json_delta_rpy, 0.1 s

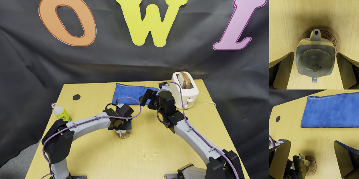R 376 -131 231, 87 37 -32, 17 -84 -52, 87. L 292 32 57, 46 0 -89, 0 -100 0, 86. Camera -105 -69 885, 65 1 -76, -1 -100 -2

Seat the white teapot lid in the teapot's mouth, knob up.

{"right": {"grip": 1.00}, "left": {"position": {"x": 0.2, "y": 0.3, "z": -0.4}, "grip": 1.00}}
